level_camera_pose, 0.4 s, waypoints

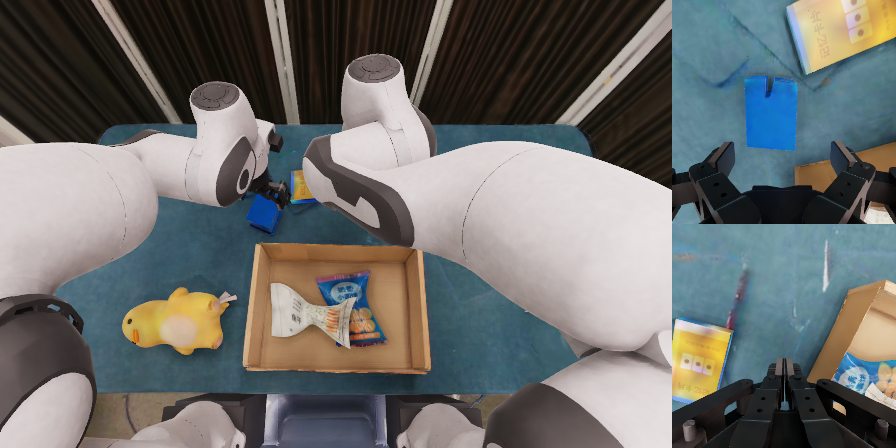R 60 696 333, 3 100 -9, 38 -9 -92, 1. L -167 747 342, 2 100 -5, 96 -3 -29, 85. Camera 874, 0 93 36, 100 0 0
R515674333503600491538491408001 L458687336502600495596497471085

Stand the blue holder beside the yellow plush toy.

R521673344504599489532489406000 L456688339500600499595500470085
